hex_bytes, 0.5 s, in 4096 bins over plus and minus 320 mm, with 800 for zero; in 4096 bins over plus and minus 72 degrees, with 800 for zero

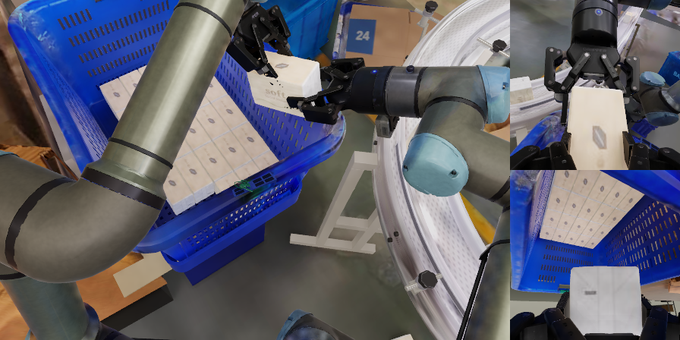R 84 540 461, -77 47 43, -49 -2 -87, 70. L 50 515 481, 58 65 -49, -54 -14 -83, 54. Camera 987, 0 88 48, 100 0 0

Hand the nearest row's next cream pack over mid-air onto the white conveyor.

8038028188028017FC9A28008008008027FC801995
